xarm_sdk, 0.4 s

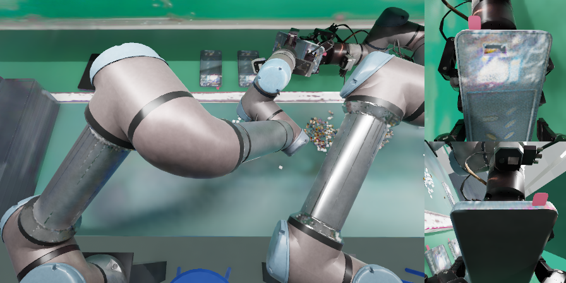R 706 -276 130, -6 99 13, 41 -9 91, 87. L 717 -256 127, 79 -36 -50, -47 16 -87, 87. Camera 73 0 780, 42 1 -91, 1 -100 -1
right.set_servo_cartesian([705.6, -276.2, 130.4, 82.1, -23.8, -173.5])
right.set_gripper_position(842)
left.set_servo_cartesian([717.2, -255.6, 127.3, -119.8, -2.3, -112.9])
left.set_gripper_position(847)

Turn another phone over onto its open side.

right.set_servo_cartesian([705.6, -276.2, 130.5, 82.1, -23.8, -173.5])
right.set_gripper_position(684)
left.set_servo_cartesian([718.6, -258.4, 123.4, -115.3, -3.8, -112.1])
left.set_gripper_position(850)
